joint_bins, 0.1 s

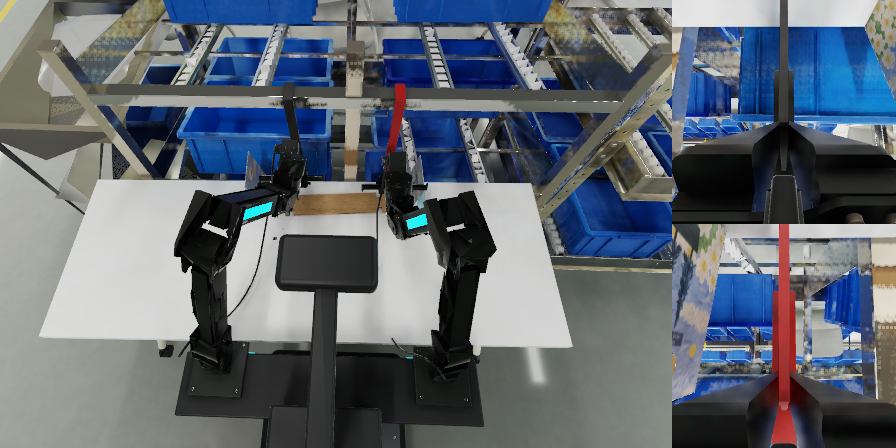R joints 17 117 51 43 15 4, 504 -151 142, 91 1 -40, -1 100 0, 5. L joints -19 114 65 11 -15 -14, 503 118 144, 79 0 -61, -1 100 -1, 5. Camera -115 -28 1004, 46 3 -89, 3 -100 -1

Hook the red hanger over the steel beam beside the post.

127 128 129 127 127 128 0 128 128 128 128 128 128 0
